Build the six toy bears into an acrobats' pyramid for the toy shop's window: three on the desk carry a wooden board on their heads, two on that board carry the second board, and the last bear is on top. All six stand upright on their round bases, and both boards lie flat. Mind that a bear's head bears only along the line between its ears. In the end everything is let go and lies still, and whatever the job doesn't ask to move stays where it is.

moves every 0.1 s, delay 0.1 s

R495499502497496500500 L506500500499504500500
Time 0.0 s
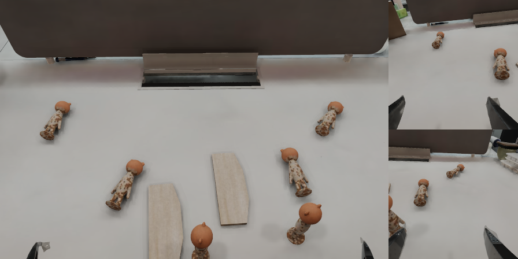C548 R582622296506525597600494496088 L425623296498529596600509499088

R491497504494492501500 L513499501499509500500
R481490508489484501500 L528497502497519499500
R473486511486477501500 L538492504498526499500
R468487512483472499487 L546490504498531500500
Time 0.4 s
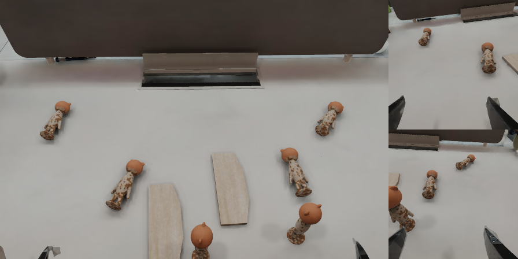C548 R578622298493539592600496509088 L432625296513534593598508484088

R466490511481471497487 L548490504498533501500
R467492509481471495484 L550489503498535501500
R469493507482472494490 L550489503499535501500
R476495503486478494495 L550489502499535501490
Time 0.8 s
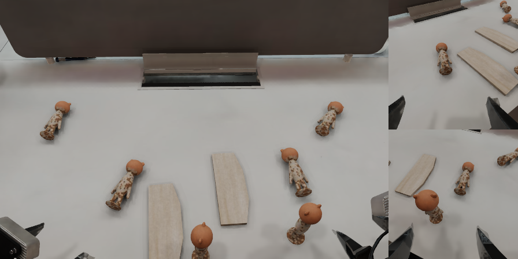C548 R565617303464563568588499547067 L452623298553542574580504441088

R483498500490484495500 L548490501499535502490
R491500499494491497500 L548491500499535502488
R495500498498495499500 L548493499499535502492
R497499498 L547495497498535503490
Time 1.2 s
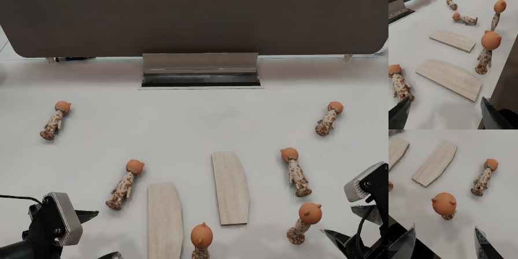C548 R561617304459571558581500558066 L467621300575546548552503415074

R497498499 L546495496498535503493
R497498499 L543496495498533503500
R498498499 L540496493498532503500
R498498500 L529496493498524502500
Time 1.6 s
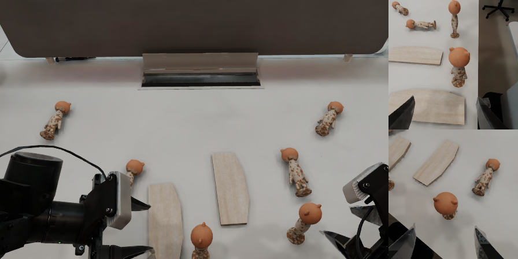C548 R561617303458571557580500559066 L485620302585552512512503401066

L520497492498518501500
L510498493498510500500
L504497494498505498500
L501496495499502498500
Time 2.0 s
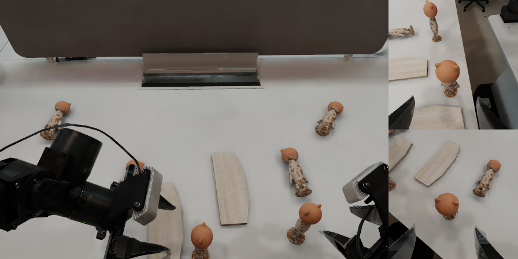C548 R560617303458571557580500560066 L492620301583555495493502400066

L501496496
L501496497
L501496496
L501497497
L501498498
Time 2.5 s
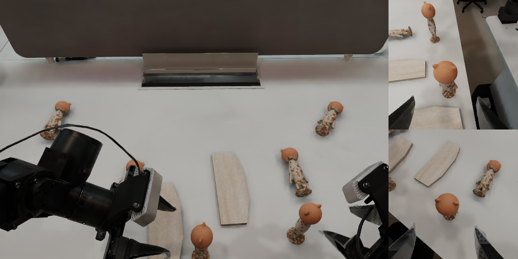C548 R560617303458571557580500560066 L492619300584554494492501400066

hold
hold
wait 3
L507504501
L514508502
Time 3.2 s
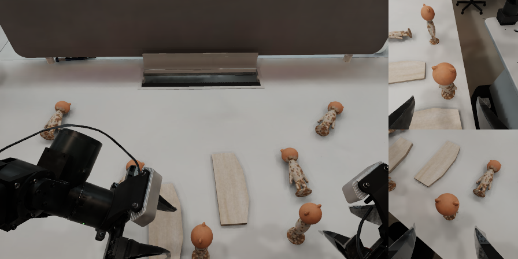C548 R560617303458571557580500560066 L492619300584553494492501400066

L524514503
L529519504
L524518505
L519515505501497501500
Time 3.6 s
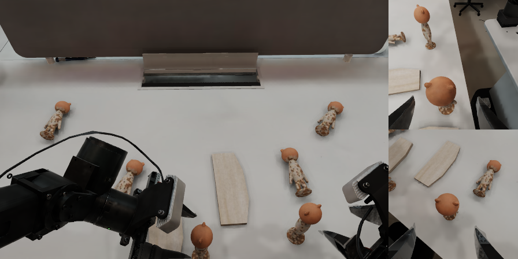C548 R560617303458571557580500560066 L503624299585552491489501401066

L512511506501497501500
L508508505
L503505505
L500504505
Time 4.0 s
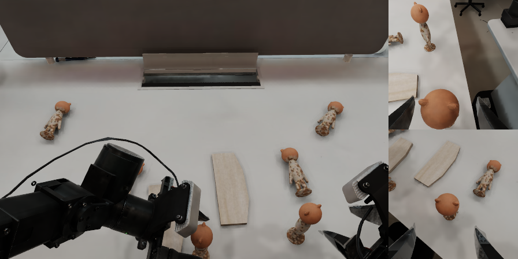C548 R560617303458571557580500560066 L506626299585552492490501401066

L499504505501498501460
L499504504501498501460
L499504505500498501460
L499503504500498501463
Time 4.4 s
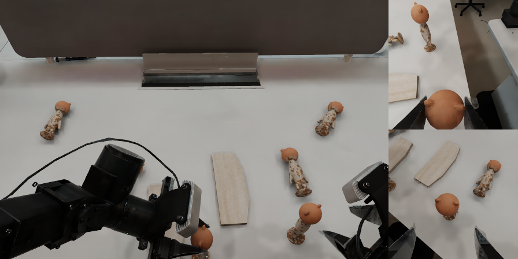C548 R560617303458571557580500560066 L506627299585552492490501400037

L499503504501498501464
L499503503501499502464
L499497504
L499490504501498502490
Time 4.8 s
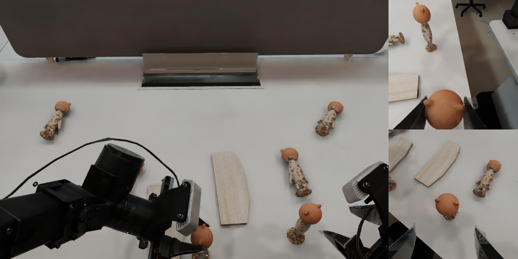C548 R560617303458571557580500560066 L506627300585553493492501400036

L501482516500493500490
L504475528500488498490
L507478549500480497490
L509485563500474497490
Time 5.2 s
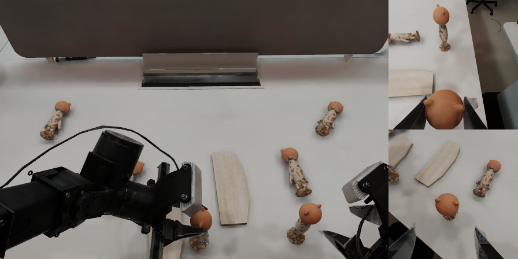C548 R560617303458571557580500560066 L506622309584554504503501400036

L510491572500469498490
L510491574500468497490
L510489575501468496490
L510489575501468496490
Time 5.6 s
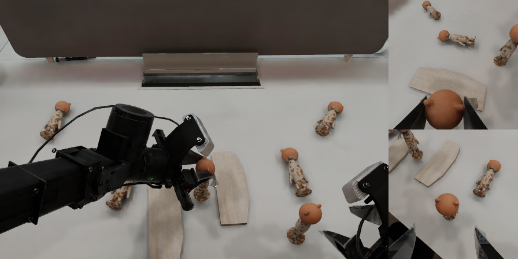C548 R560617303458571557580500560066 L508621336576554536542502409036

L510489574500468497490
L509489573500468497490
L508490571500469497490
L506492570500469497490
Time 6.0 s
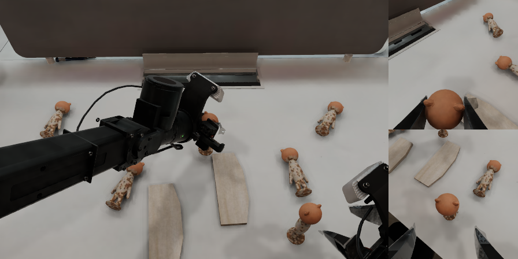C548 R560617303458571557580500560066 L511620366555553565575502434036

L505496561500473497490
L504499552499478498490
L503502533499487498490
L501503517499494499490
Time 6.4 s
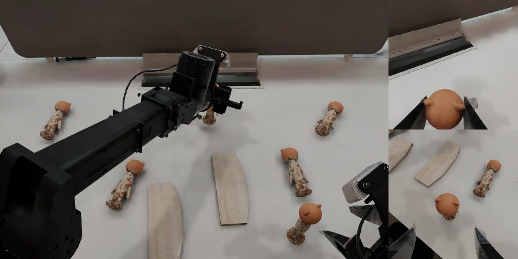C548 R560617303458571557580500560066 L513622390531553579593502463036

L502497507
L501492503
L501490501502500498490
L502490501502500498490
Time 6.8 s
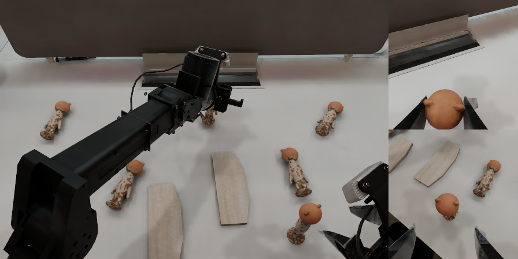C548 R560617303458571557580500560066 L513623391529554579593501464036

L501491501
L501491501
L501492501
L501493500
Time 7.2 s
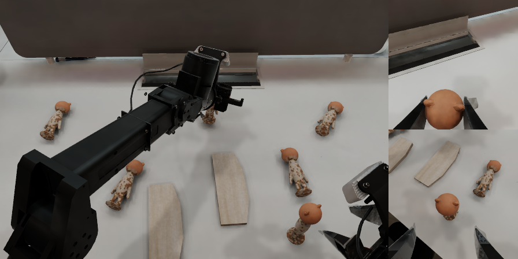C548 R560617303458571557580500560066 L513623392530553579593501464036

L501495500
L501498500
hold
hold
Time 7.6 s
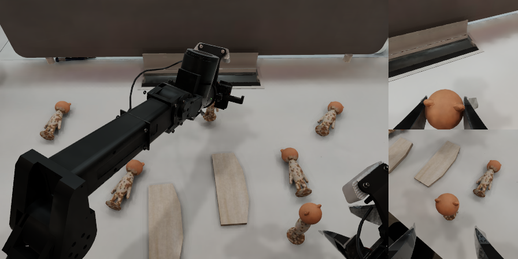C548 R560617303458571557580500560066 L513621392530552580593501465036

hold
R496506505 L500505500
R492512510 L501509501
R489520517 L501514501
R487525522 L501518501
R489521520 L500519500
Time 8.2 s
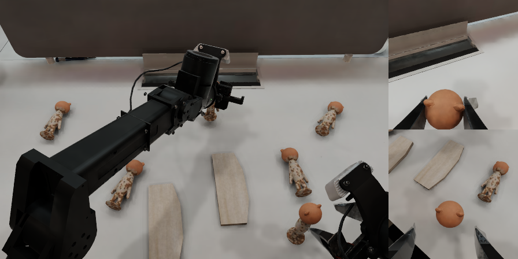C548 R555624308456571555579501562066 L513623392530551580593501465036

R493516517502503500500 L500516500
R496510512502503500500 L501512500
R498507507 L501509500
R500503504 L500509500499500500530
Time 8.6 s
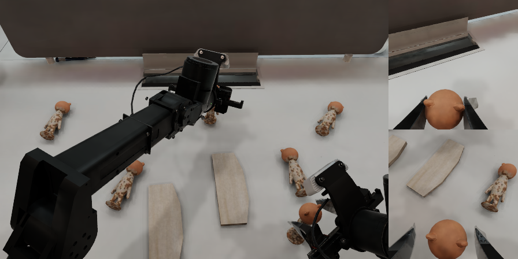C548 R552628313457570557579500561066 L513625392530551580593501465036

R502503502 L500508500499500500530
R503502500500501500460 L500508499499500501524
R503502500499501500460 L500509499498500501506
R501502500499501500460 L498505495
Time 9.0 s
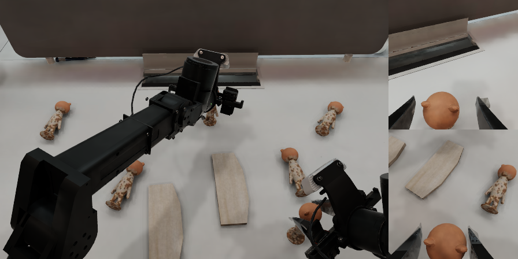C548 R552628313457570557580500560038 L513625392530551581594500465065

R501502500500501499462 L496500490
R501502499500501499463 L491488481499500501500
R502502499499501499463 L488473475500500500500
R501496500 L479476469494500501500
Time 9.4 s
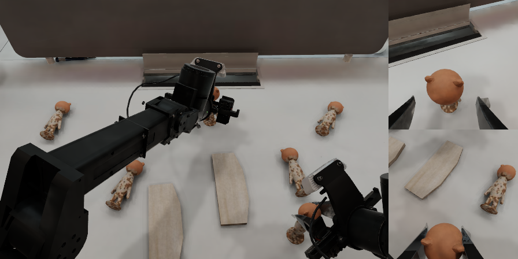C548 R552628313457570557580500560037 L510627387529556578594501465065

R501490500 L470487464488499504500
R494482510500503500490 L460505457479499508500
R487477520501505501490 L451515454474499511500
R477481535501509501490 L448519451471499512500
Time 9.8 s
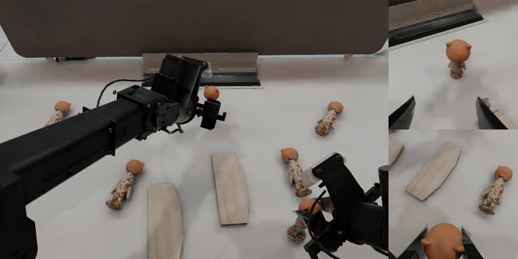C548 R550623317459571558582500558037 L496623371523573565594500466065

R471487545501512501490 L448519449470499512500
R467490554502515501490 L448518447470499511500
R466489558503516502490 L448517447470500511500
R465489558503517502490 L450515449471500511500
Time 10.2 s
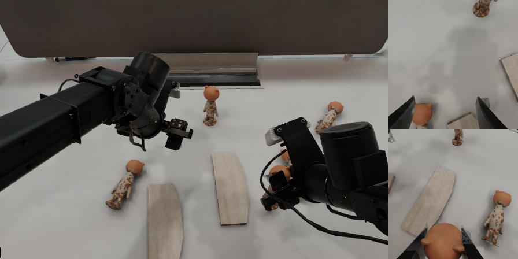C548 R538622332468572561588500547037 L480629355513592538595500468065

R466489558502517502490 L453513451472500510500
R466491557501517502490 L466508462479500508500
R467494555501517501490 L476506472485501505500
R468497552501516501490 L488504483491501503500
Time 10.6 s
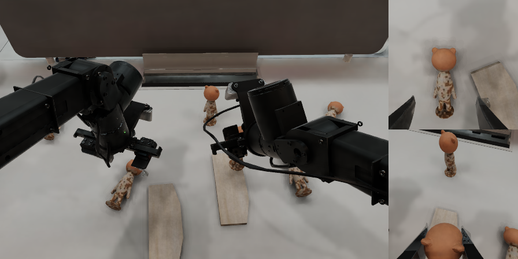C548 R523619355480571568596501528037 L465632340503599510595501470065

R469498551501516501490 L495503490495501501500
R475501544500514500490 L498502493497501501500
R480504536500511500490 L499502494497501501500
R488505523500507500490 L499501495
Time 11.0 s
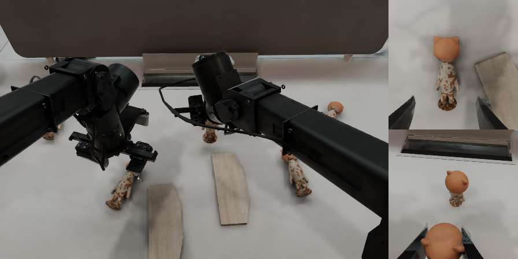C548 R508621375492570571599501510037 L463633338501600507595501469065

R495503513500504499490 L498501495
R499498506 L499501496
R500494503 L500501498
R501494501
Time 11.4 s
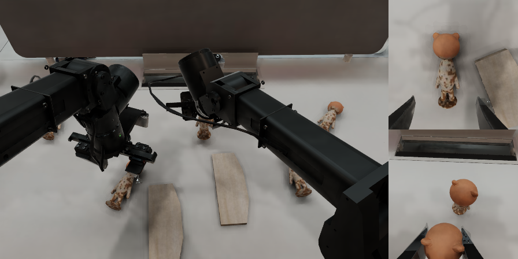C548 R507624378494572570600501508037 L463633337501600505595501469065

R501494501
R501494502
R500492502
R500493502
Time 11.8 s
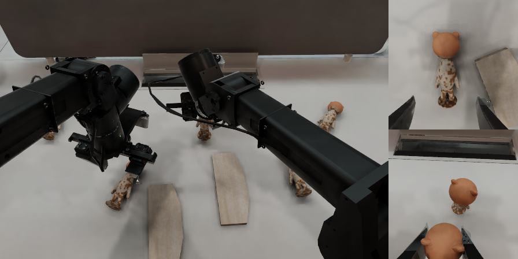C548 R507624378495572570600500507037 L463633337501600504595501469065

R500495501
R500496501
R499496501
R499497500
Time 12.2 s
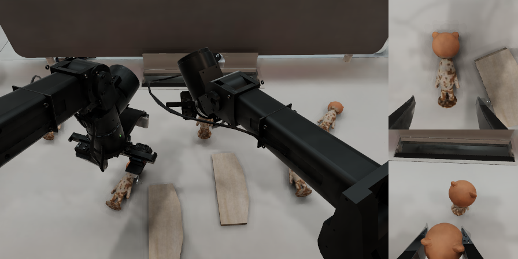C548 R507623379495571570600500507037 L463633337501600504595501469065

R500498500
hold
hold
hold
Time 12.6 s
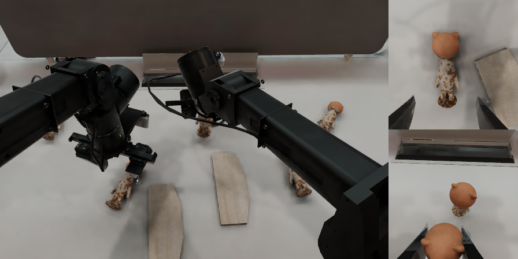C548 R507623379495570571600500507037 L463633337501600504595501468065

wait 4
R500504501 L500509503496500501500
R500509501 L500517506492500503500
R500514502 L498529504491500503500
R499515502 L497533501492499503500
R499512502 L498528501496499502500
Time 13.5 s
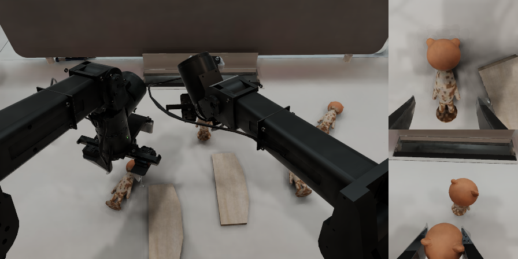C548 R507626379495570571600501507037 L463643339498600494595500468065

R500511501 L499521501
R500508501 L499514502
R500506501 L499511502
R499504500500500500529 L499506501
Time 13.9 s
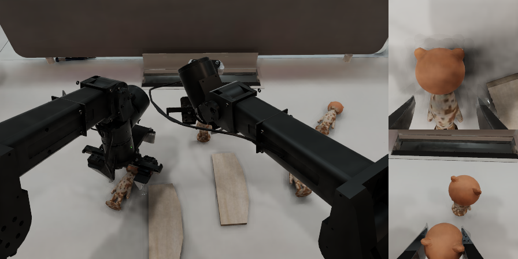C548 R507628379495570571600501507037 L463649339497600493595500468065

R500504500500500500529 L499503501
R500504500499500500524 L498501500500500500460
R500503500499500500506 L498501500500500500460
R500499496 L499501500500499500460
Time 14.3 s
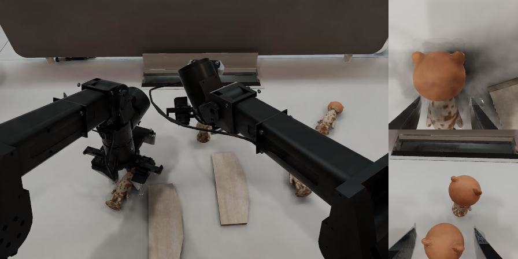C548 R507628379494570572600501507065 L463650339497600493595500468042

R501497491 L499501500500499500467
R502488481500499500500 L499501500500500500469
R502477475 L499501500500500500469
R505480467504495501500 L499494501500500500469
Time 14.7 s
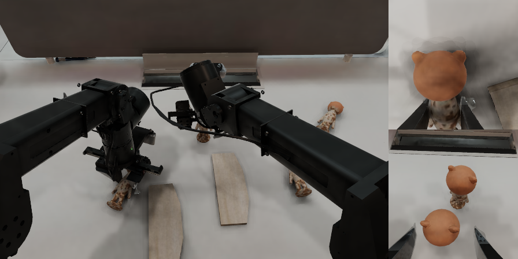C548 R508626374495571570600500507065 L463650339497600493595500468031

R510490460506492501500 L499488501
R515503454508492501511 L500480503506500498490
R517510451509493502511 L502475505511501496490
R520513449511498503514 L504473514521501493490
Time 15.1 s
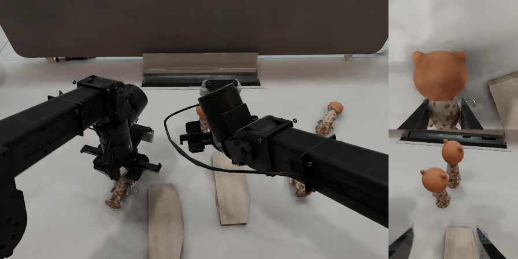C548 R516626354489566574599500515075 L462645339499600498595500469031

R523513450512503503509 L506477520528502490490
R523511454512506502507 L510481525533503488490
R522510458512506503500 L514481529535503487490
R517507469510504503500 L524478532535504486490
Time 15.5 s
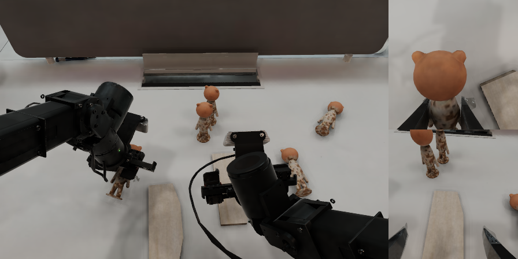C548 R527633334491556583599499511086 L464640344511594533594500467031

R511503480508503502500 L531476533535504486490
R504499492505502502500 L537475531536504485490
R501499498 L540474530536504484490
L543474528536503484490
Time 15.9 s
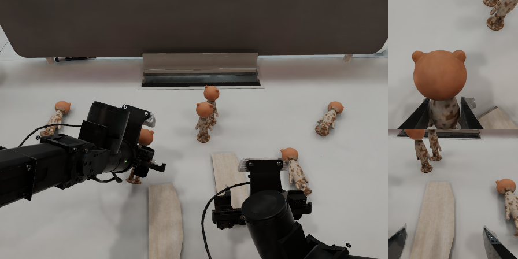C548 R529633329492550586600501508086 L473637352525574562593500463031

L545474527536502483490
L544479522535501484490
L545478519534501483490
L540480518530500485490
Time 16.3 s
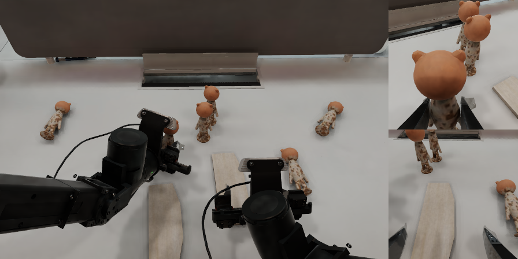C548 R529633329492550586600501508086 L489634360538539584591501459031

L535482516525500487490
L523485513516500491490
L514488509510500495490
L507489506506499497490
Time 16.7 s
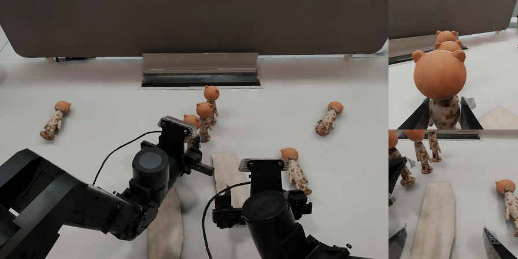C548 R529633329492550587600501508086 L501633365542513590591500457031

L504491503504499498490
L502491501504499498490
L502491501504500498490
L502491501503500498490
